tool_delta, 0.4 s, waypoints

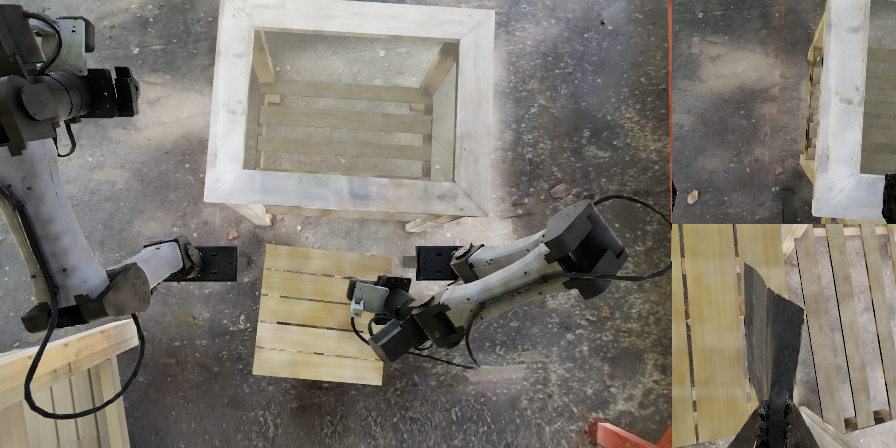R 101 894 -54, -43 85 31, 22 -23 95, 8. L -344 625 269, -1 88 48, 100 0 1, 94. Camera 941, 3 100 9, 100 -3 0

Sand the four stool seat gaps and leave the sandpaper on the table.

R497502502501499501492 L500500500
